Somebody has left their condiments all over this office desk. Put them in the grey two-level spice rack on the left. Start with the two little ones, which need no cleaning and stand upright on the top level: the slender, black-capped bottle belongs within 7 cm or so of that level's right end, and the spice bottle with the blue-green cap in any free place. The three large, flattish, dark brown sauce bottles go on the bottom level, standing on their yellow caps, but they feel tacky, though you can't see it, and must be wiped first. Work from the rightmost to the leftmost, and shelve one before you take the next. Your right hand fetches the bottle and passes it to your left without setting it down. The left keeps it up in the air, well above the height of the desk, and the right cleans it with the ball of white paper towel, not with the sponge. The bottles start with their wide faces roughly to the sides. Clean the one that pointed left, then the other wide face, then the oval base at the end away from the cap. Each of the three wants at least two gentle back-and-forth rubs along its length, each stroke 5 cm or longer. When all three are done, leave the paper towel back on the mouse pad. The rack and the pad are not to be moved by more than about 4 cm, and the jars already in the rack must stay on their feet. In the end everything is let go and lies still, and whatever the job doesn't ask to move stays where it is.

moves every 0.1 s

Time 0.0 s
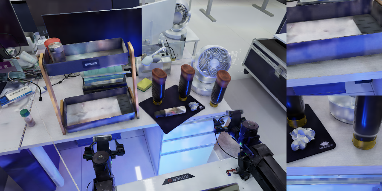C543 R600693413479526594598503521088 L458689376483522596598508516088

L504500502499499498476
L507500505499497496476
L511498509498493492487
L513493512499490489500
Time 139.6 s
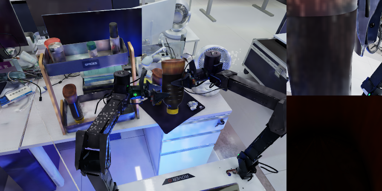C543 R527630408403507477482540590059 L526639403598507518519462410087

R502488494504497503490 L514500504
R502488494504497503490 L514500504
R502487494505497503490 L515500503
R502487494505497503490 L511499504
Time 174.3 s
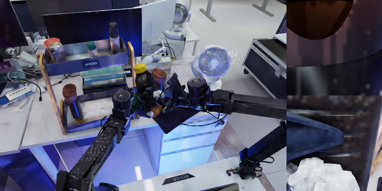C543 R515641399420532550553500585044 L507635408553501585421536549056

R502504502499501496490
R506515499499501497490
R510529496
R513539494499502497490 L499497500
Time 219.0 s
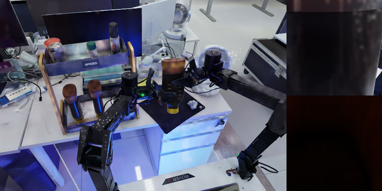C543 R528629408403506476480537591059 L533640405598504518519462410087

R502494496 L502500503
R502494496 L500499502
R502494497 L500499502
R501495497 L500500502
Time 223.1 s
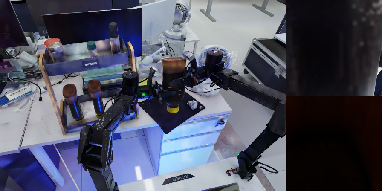C543 R528628408403505477480536591059 L534639405598504517517462409056

R500500497500498500530 L498503504
R500500497500498500530 L499503503
R500500498500499500524 L499502503
R500504504500501499506 L498498503
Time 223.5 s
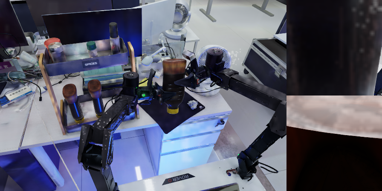C543 R528626406404504473477535591088 L534641405598505517517461410056

R499504505 L498496503
R500505505 L498496503
R499506505 L498496503
R499506505 L498496503
R499506505 L498496503
R499506505 L498497503
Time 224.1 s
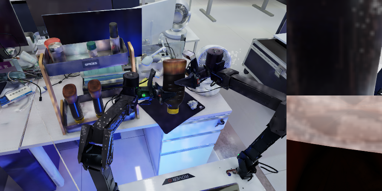C543 R528626406404504473476534591088 L534641405598505517517461410056

R499506505 L498497503
R499505505 L499497503
R500505505498502499500 L499497503
R500505505498502499500 L499497503
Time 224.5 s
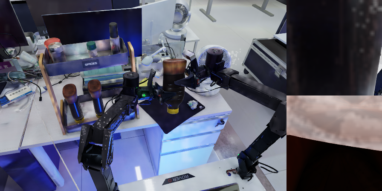C543 R528626406404504473476534591088 L534641405598505517518461410056

R500504504498502499500 L498497502
R500504504498502499500 L498497502
R500505505498502499500 L499497502
R500505505498502499500 L499497502
R500504504498502499500 L499497502
R500504504498502498500 L498497502
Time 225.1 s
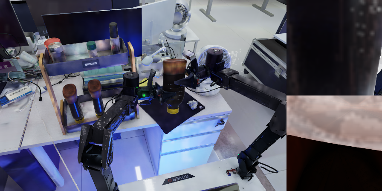C543 R528626406404504473476534591088 L534641405598505517518461410056

R500505504498502498500 L499497502
R500505504498502499500 L499497502
R500504504 L499497502
R500504504 L499497502
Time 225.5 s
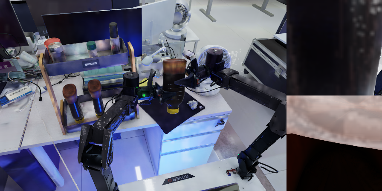C543 R528626406404504474477533591088 L534641405598505517518460410056

R500504504 L499497502
R500504504 L499497502
R500505504498502498500 L499498502
R500505504498502498500 L499498501
R500505503498501498500 L499498501
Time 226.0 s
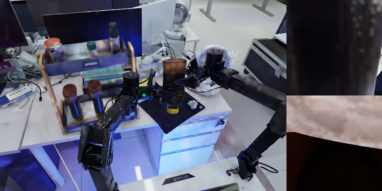C543 R528626406404505474477533592088 L534641405598505518518461410056

R500505503497501499500 L499498501
R500505503497501499500 L499498501
R500504503 L499498501
R500505503498501498500 L499498501
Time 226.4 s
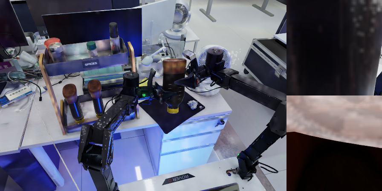C543 R528626406403505474477533592088 L534641405598505518518461410056

R500505503498501498500 L499498501
R514505507497504498500
R528504511497507498500
R538505513497509498500
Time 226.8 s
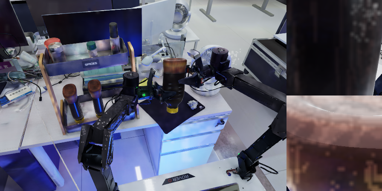C543 R535625409402505479482533593088 L534641406598505519519461410056

R538506512498509498500
R537508513497509497500 L500500498
R524509510496507497500 L502500496
R518522515495510493500 L503499493501504499490
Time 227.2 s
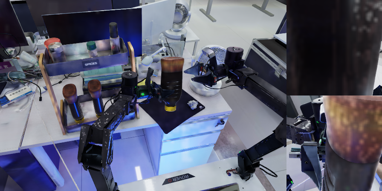C543 R547625411401506486489531594088 L532641408597506524525460412056

R519534520495513490500 L505498491502505499490
R517533519495513490500 L505498490502506499490
R515535518497513489500 L501497490503502499490
R516538519497514487500 L497496491503499499490
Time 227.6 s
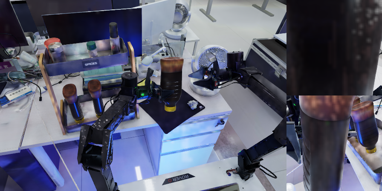C543 R552634415401516497503532595088 L531642408596506526527459413056

R517539520497515486500 L495495491503497499490
R518542519496515486500 L493492492504495499490
R520545520496515485500 L490491492505492499490
R519542518496514486500 L490492493505492499490
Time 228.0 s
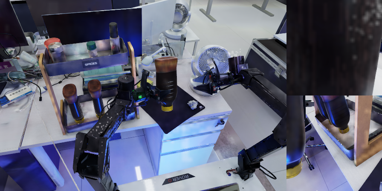C543 R558645420405529512521530593088 L526641408592506540539460417056

R520542517496514486500 L490491493505491498490
R521544518496515486500 L489491494505490498490
R520542516496514486500 L490491495504491499490
R521541517496514486500 L490490495505490499490
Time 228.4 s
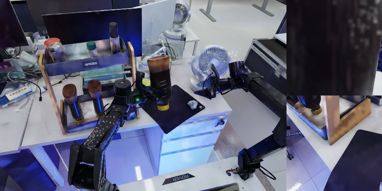C543 R563657425412542524537527589088 L520640408583505555553461424056

R522542517496515486500 L489492495505489499490
R521541516496514487500 L491493495504491499490
R523541516497514486500 L491491495505490499490
R524542516497515486500 L490490495505489499490
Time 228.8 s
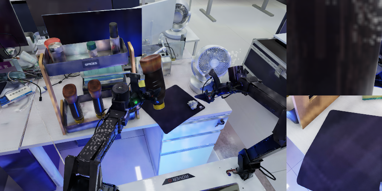C543 R569668430423553535552520583088 L514639408572504570566462435056

R523541515496515486500 L491490495505491499490
R524541515496515486500 L492491496504491500490
R525543516496515486500 L492492497504491500490
R524541514496515487500 L493492496504492500490
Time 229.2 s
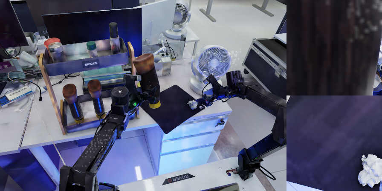C543 R576679435437563545565512575088 L509638408559504581576463446056

R522536512496514488500 L496492496505495500490
R520532510497512490500 L500492496505498499490
R519530508496511491500 L503492496505500499490
R517526506496510492500 L504490495505501499490
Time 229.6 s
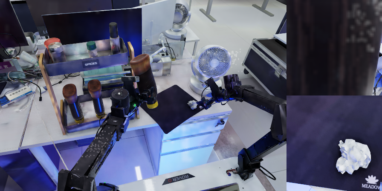C543 R580687439448568551573505568088 L506639409552505585580463453056

R515523504496509493500 L504488495506501499490
R514521503496508493500 L505488495505502500490
R513520502496507494500 L507490496505503500490
R513519501496507495500 L507491496505504500490
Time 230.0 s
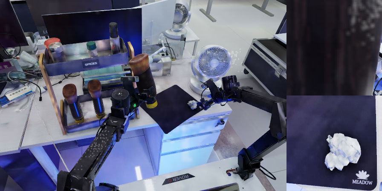C543 R582690441453571553576502565088 L505638408550505586581463454056

R513519501496507495500 L507489495505504500490
R513519501496507494500 L507490495505504500490
R512518500496506495500 L507490496505504500490
R511516499496505496500 L507489496506504499490
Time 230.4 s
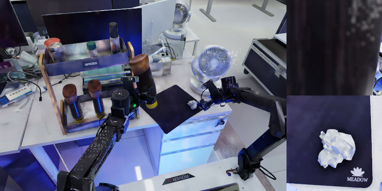C543 R583693442456572554578500563088 L505638408550505586581463455056

R510514498496505496500 L507489496506504500490
R510513498496505497500 L508489496506504500490
R509512497496505497500 L507489496506504500490
R509512497496504497500 L507489496506504499490
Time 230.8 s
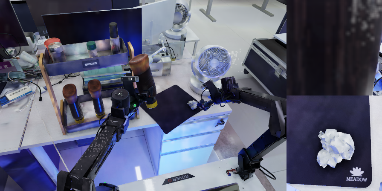C543 R583693442457572554578500562088 L505638408550505586581463455056

R509512497496504497500 L507489496506504500490
R509512497496504497500 L507489496506504500490
R509512497496504497500 L507489496505504500490
R510512497496504497500 L507489496505504500490
R510512497496504497500 L507490495505505500490
R507510498497503497500 L507489496506504499490
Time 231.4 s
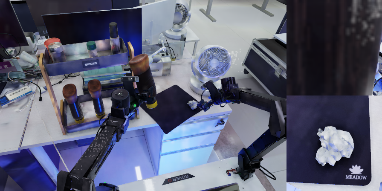C543 R583694442458573554579499562088 L505639408550505586581463455056

R506509498497503498500 L508489496506504499490
R507509498497503498500 L507488496506504499490
R507508498497503498500 L508489495505505500490
R506508498497503498500 L508490495505505500490
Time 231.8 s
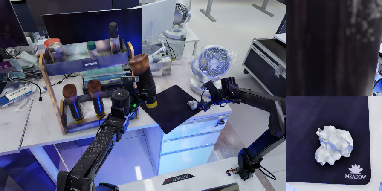C543 R584694442458573554579499562088 L505638408550505586581463455056

R506508498497503498500 L507490496505504500490
R506508498497503498500 L507489496506504500490
R507508498497503498500 L507489496506504500490
R507508498497503498500 L507489496506504500490
R505507498498502499500 L507489496506504500490
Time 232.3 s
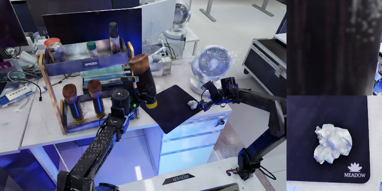C543 R584694442459573554579499561088 L505638408550505586581464454056

R504506498498502499500 L507489496506504500490
R504505498498502499500 L507491496504504499490
R503504499 L505495497503503500490
R504505499 L502498498
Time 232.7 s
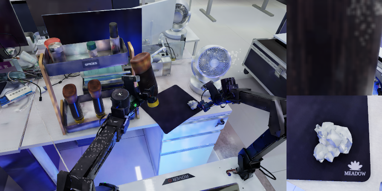C543 R584695442459574554579500561088 L507636408553501585580465450056

R504505499
R504504499
R504504499
R499514507498500498500
R494523516498498498500
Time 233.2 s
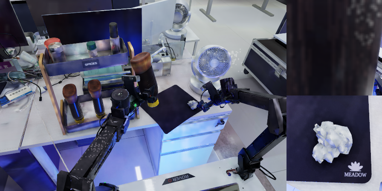C543 R583698443459575552579500561088 L507636408553501585580466450056

R490527523500496499500
R489523525501495499500
R489520522501495500500
R494511513
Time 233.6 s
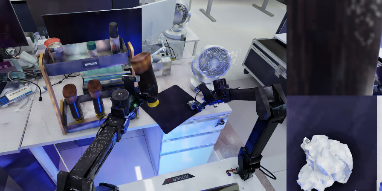C543 R579707451457575550575500566088 L507636408553500584579466450056

R495510509
R494511509500499500500
R494514509
R496512508500499499500
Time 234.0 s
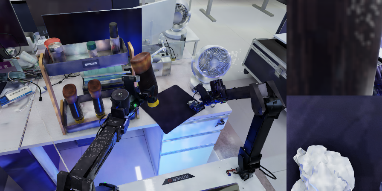C543 R577710454455575549574500567088 L507636408554500584579466450056

R498507505
R498506504
R498506504
R498508504
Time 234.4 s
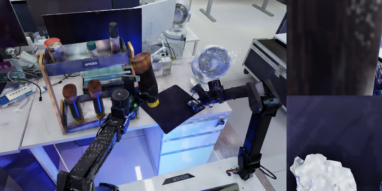C543 R575712456455575549573500568088 L507636407554500584579466450056

R499508504
R500508504
R500507504
R501505502
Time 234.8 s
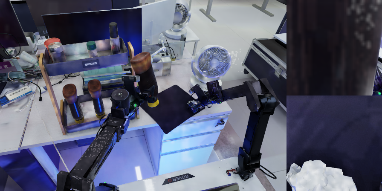C543 R574714457454574549573500568088 L507636407554500584579466450056

R502503501
R503502501
R503503500
R503503500
R503503500
R503503500
R503503500
